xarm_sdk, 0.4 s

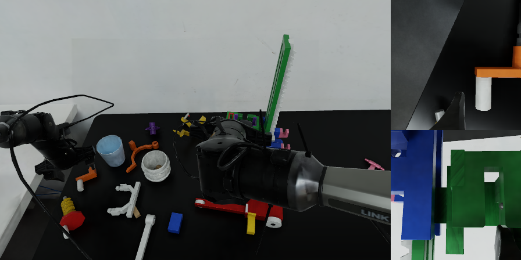R 364 -34 272, 84 -17 -52, 20 98 0, 23. L 404 380 72, 17 3 -98, 39 -92 4, 78. Camera 20 25 635, 68 3 -73, -1 -100 -4
right.set_servo_cartesian([364.2, -34.2, 272.1, -179.5, 58.8, 169.1])
right.set_gripper_position(194)
left.set_servo_cartesian([404.3, 379.6, 72.5, 177.5, -9.9, 23.6])
left.set_gripper_position(657)

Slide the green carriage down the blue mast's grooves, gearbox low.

right.set_servo_cartesian([363.6, -34.8, 253.6, -181.2, 58.2, 166.7])
right.set_gripper_position(0)
left.set_servo_cartesian([404.2, 379.7, 72.6, 177.5, -10.0, 23.6])
left.set_gripper_position(665)
